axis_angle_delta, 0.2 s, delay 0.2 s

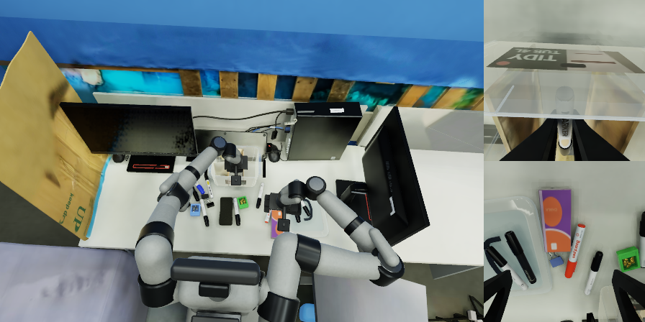R 311 -192 181, 0 1 -100, 4 100 1, 89. L 539 -4 82, 9 1 -100, -7 100 0, 13. Camera -107 -45 1202, 53 1 -85, 5 -100 2

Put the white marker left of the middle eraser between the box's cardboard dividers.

left position: -0.1 0.0 -2.9; rotation: -0.50 0.73 -0.47 0.9; gripper: 0.9
